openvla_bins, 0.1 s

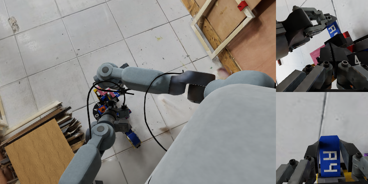R -84 -7 1181, 11 22 97, 58 78 -24, 31. L -109 33 1087, 7 -45 89, 1 89 45, 2. Camera 1181, 0 -32 -95

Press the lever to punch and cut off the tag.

128 128 128 128 128 128 0 128 129 129 128 128 128 7
